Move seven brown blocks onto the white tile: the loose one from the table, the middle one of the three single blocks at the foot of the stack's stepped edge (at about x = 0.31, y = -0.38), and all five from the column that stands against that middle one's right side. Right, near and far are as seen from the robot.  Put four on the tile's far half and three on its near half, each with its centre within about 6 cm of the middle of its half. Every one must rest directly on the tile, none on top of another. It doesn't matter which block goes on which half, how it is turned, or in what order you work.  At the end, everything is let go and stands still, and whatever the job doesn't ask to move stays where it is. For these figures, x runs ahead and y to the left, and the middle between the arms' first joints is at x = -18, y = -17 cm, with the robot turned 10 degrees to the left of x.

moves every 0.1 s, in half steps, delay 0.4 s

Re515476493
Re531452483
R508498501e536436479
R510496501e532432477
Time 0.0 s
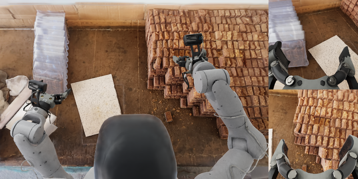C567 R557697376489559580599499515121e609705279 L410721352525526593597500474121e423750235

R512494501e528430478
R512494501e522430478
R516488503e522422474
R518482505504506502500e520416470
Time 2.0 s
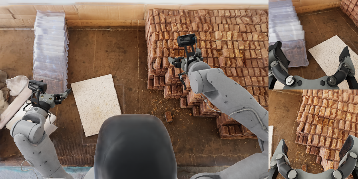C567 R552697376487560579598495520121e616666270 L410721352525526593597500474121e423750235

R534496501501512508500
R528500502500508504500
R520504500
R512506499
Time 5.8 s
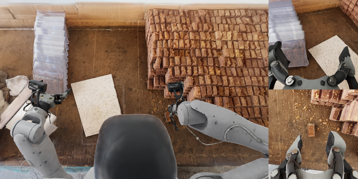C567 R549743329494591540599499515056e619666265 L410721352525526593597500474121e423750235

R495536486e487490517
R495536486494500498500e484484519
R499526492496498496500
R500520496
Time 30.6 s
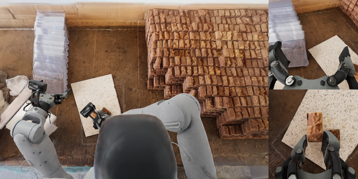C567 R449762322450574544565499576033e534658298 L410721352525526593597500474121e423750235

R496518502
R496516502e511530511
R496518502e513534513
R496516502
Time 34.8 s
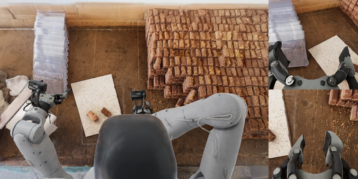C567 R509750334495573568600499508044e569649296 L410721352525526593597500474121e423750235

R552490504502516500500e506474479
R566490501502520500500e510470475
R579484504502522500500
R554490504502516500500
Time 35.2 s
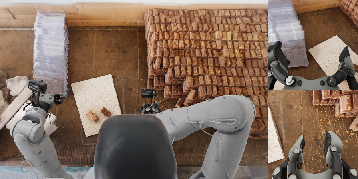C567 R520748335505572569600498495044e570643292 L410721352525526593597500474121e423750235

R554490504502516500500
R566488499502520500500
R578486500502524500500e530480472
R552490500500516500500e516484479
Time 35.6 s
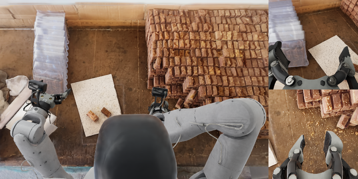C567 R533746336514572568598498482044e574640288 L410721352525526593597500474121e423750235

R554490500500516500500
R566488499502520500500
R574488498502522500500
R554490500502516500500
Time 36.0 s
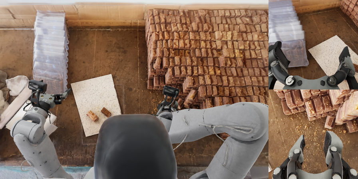C567 R544744336522571567595498470044e580638285 L410721352525526593597500474121e423750235

R544498504502510500500
R541502507500508500500
R539504505500508502500
R533500507
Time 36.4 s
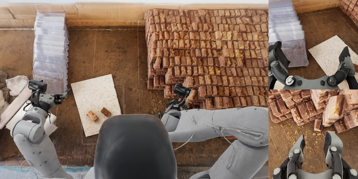C567 R556743335530571564591499458044e585637281 L410721352525526593597500474121e423750235

R527502506500504500500e503494492
R522500504e498492494
R519498507502504500500
R519498507
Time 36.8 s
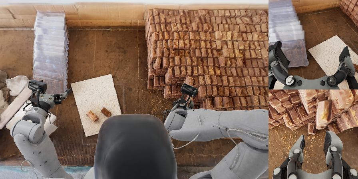C567 R563743336532571563589499455044e588637279 L410721352525526593597500474121e423750235

R519500507
R518500505502504500500
R512500503
R506498504
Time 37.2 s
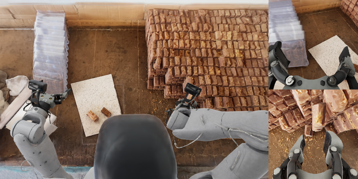C567 R567744337533571562589499453044e589636277 L410721352525526593597500474121e423750235

hold
hold
hold
R511510511
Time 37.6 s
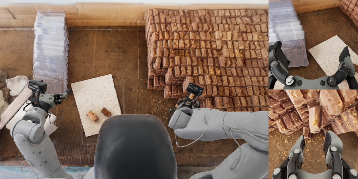C567 R568744338534571562588499452044e590637277 L410721352525526593597500474121e423750235

R518522523
R520528524
R516526521
R511520515
R509518513
R507512507498502500473
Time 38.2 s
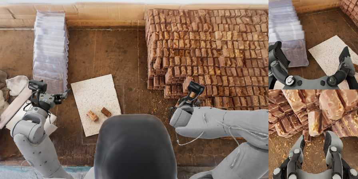C567 R571747341534570562588499452044e590639279 L410721352525526593597500474121e423750235

R502506502498502500473
R500502498500500500483
R500502498500500498485
R500502498500500498485
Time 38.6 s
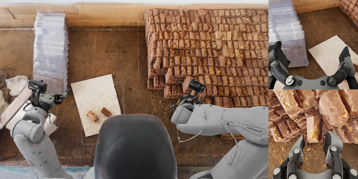C567 R573750344535570562587499452036e591641281 L410721352525526593597500474121e423750235

R498502498498500500485
R498490494
R497476492
R487460485
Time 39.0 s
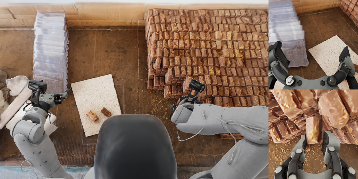C567 R573750344535570562587499451034e590641281 L410721352525526593597500474121e423750235

R478452482
R481468489
R492484501
R498494502
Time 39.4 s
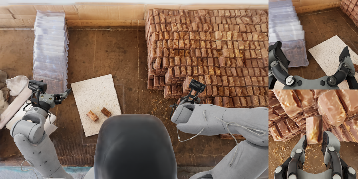C567 R572747342535572560587498451034e590639279 L410721352525526593597500474121e423750235

R500494502
R500496502
R500496502
R500496502
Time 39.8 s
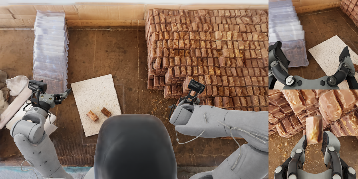C567 R570743340535571561587499451034e590636277 L410721352525526593597500474121e423750235

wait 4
R474504500500492500490
R450508498500484500490
R431512495500478500490
R425514494500476500490
R423514492500476500490
R453510494498486500490
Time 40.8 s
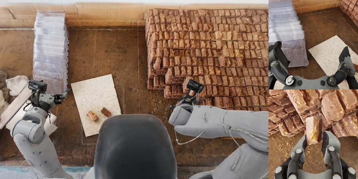C567 R566743341532571563590499456034e588636278 L410721352525526593597500474121e423750235

R454510496498486500490
R437512495500482500490
R423514494500476500490
R450510496498484500490
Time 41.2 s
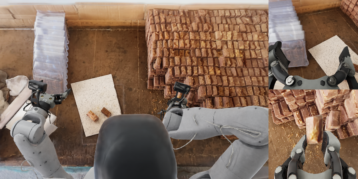C567 R553745340523570567595499469034e583637282 L410721352525526593597500474121e423750235

R452510496498486502490
R438510497500482502490
R423514494500476500490
R450510496498484500490
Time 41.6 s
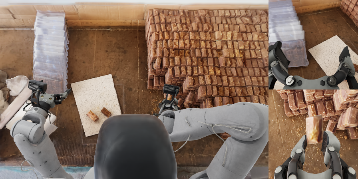C567 R542746339515570570598498480034e578638286 L410721352525526593597500474121e423750235

R451512492498484500490
R437510491500480500490
R425514486498476500490
R451510492498484500490
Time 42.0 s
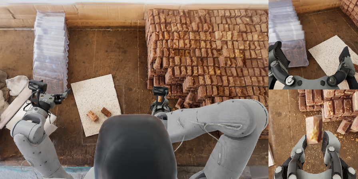C567 R529748338505571571600499494034e572640289 L410721352525526593597500474121e423750235

R453510490500484500490
R439512485500480500490
R426514478498474500490
R455510488498484500490
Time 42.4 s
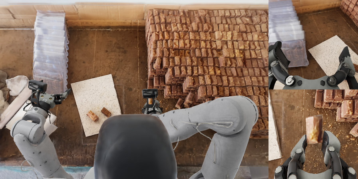C567 R518749336496571571600499507034e567641291 L410721352525526593597500474121e423750235

R457508485500484500490
R440510479500478500490
R430512474498474502490
R431512471498474502490
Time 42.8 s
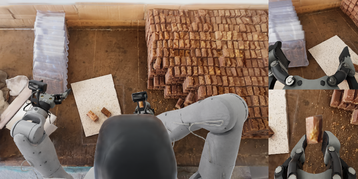C567 R506751333486571570598498521034e561642293 L410721352525526593597500474121e423750235

R433512469498474500490
R437512469498476500490
R437510467500474500490e475514508
R435512465500472500490e474514506
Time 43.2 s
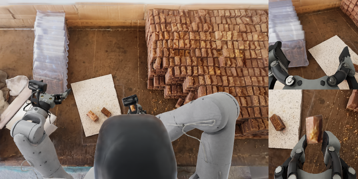C567 R494752329474570566593499537034e556644294 L410721352525526593597500474121e423750235

R441512467498476500490
R439512467498476500490
R435512465498474500490
R439512467498474500490
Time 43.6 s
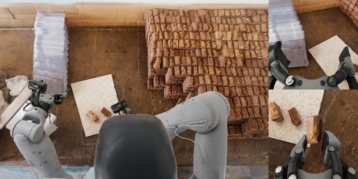C567 R481754322462570561584498554034e549645295 L410721352525526593597500474121e423750235

R446524472500478500490e477530512
R452532480500482500490e482542520
R460536479496486500490
R475524488498492500490
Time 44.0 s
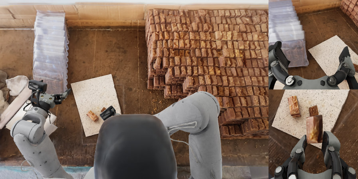C567 R469756315452571552573499569034e543648295 L410721352525526593597500474121e423750235

R488526497
R492530501e506540520
R494528502498498500490e514544523
R496524500
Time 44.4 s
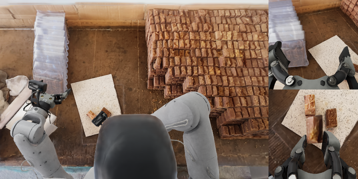C567 R461761312447570547565499576034e540653298 L410721352525526593597500474121e423750235

R498520502
R498520502
R496518500e509530511
R496516502e513532513
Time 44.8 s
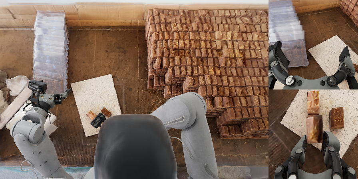C567 R460765312446570546564499577034e539658300 L410721352525526593597500474121e423750235

R498516500
R500508502
R500504502
hold
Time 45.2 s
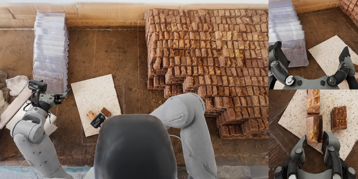C567 R459769312446571546564499577034e540662301 L410721352525526593597500474121e423750235

hold
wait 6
R502500500500498500514
R500500500500498500512
R502500500500500500509
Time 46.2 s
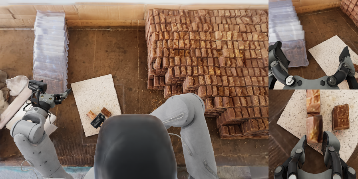C567 R459770312446571546564499576034e540665302 L410721352525526593597500474121e423750235

hold
hold
hold
R507476493
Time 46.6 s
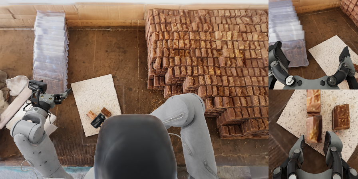C567 R459770312446571546564499577044e541664302 L410721352525526593597500474121e423750235

R515454489
R531428491502506500500
R548418496502512500500
R555442514500518502500
R559472533500526502500
R555490534500526500500
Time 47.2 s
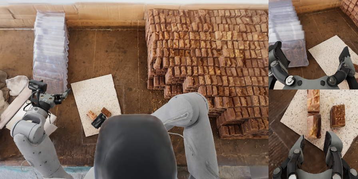C567 R463763311448571547565499576044e545659301 L410721352525526593597500474121e423750235

R555496532500524500500e520486494
R559498533500526502500e513480491
R555496534502524500500
R555496532500524500500
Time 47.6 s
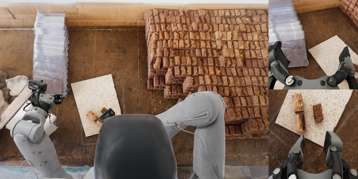C567 R473755315454571554575498566044e554654300 L410721352525526593597500474121e423750235

R561494535500528500500
R557496534500526500500e509480489
R557498530500524500500e503474486
R563494531504524498500
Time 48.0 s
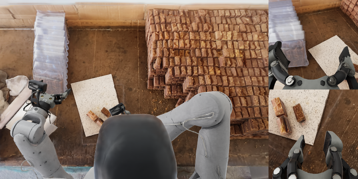C567 R485754322465570562587499550044e558651299 L410721352525526593597500474121e423750235

R558494525502524500500
R562496523500524500500
R568494523500526500500e515482487
R566496519500526500500e509478485
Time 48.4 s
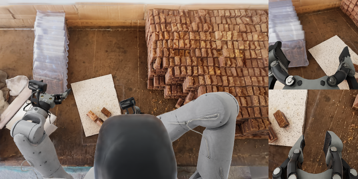C567 R498753329478570568595498532044e562649297 L410721352525526593597500474121e423750235

R566492517502524500500
R569494512502526500500
R571494512500526500500
R569496509500524500500
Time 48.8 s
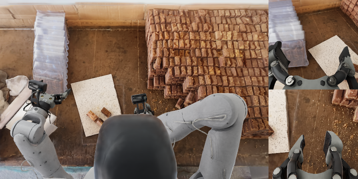C567 R510752333491570571599499515044e567647296 L410721352525526593597500474121e423750235

R573494506502526502500
R575496504500526502500
R546496502500516500500e515490489
R546494500500516500500e513488487
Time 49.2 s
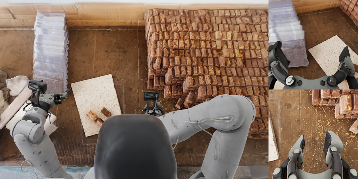C567 R524751335504570572600498497044e571646294 L410721352525526593597500474121e423750235

R560494499500520500500
R576494500500524500500
R550496500502516500500
R548496498502516500500
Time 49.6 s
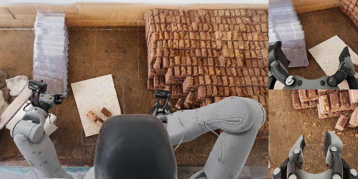C567 R536751336513570570598499483044e577644291 L410721352525526593597500474121e423750235

R562496497500520500500
R570496498500524502500
R550496500500518502500
R540502503500510500500
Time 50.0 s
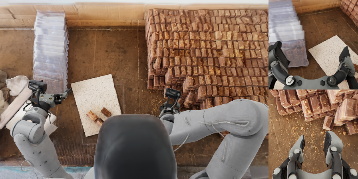C567 R548750336523569568595498470044e582643288 L410721352525526593597500474121e423750235

R537504507500506500500
R535506507500506500500
R529504508
R525504506500504500500
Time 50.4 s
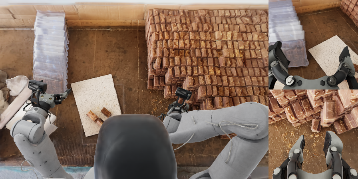C567 R558749335530569565591499459044e586643285 L410721352525526593597500474121e423750235

R521504506
R517502507502504500500
R516502505
R514502505
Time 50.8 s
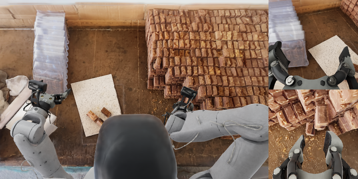C567 R565751336533570564590499456044e589643284 L410721352525526593597500474121e423750235

R514504505500504500500
R510502503
R504502502
hold
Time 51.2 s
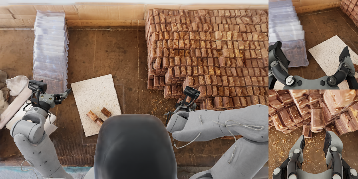C567 R568751337534569564589499454044e591644283 L410721352525526593597500474121e423750235

hold
hold
R507512513
R514524525
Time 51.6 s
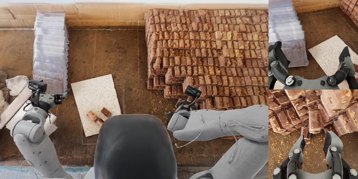C567 R569751338535569564588499453044e591644283 L410721352525526593597500474121e423750235

R516528525
R514526519
R511522515
R509518513
R505512508498498502473
R502506504498498502473
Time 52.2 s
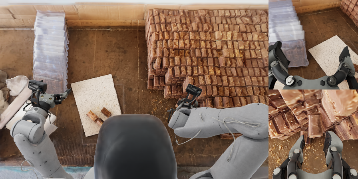C567 R571755342535569564588499453044e591647285 L410721352525526593597500474121e423750235

R502500500500500500483
R502500500500502500485
R500500500500500500485
R498500500500500500485
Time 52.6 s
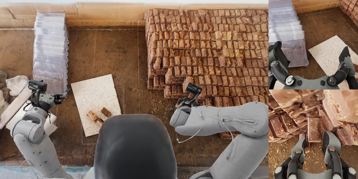C567 R572758344534569564589499454034e591648286 L410721352525526593597500474121e423750235

R498488498
R498474494
R485460485
R476456478
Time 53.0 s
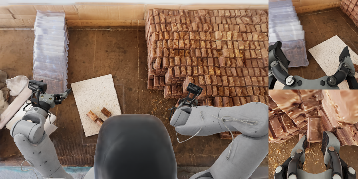C567 R573758344534569563588499453034e592648286 L410721352525526593597500474121e423750235

R481470487
R492486499
R498496500
hold
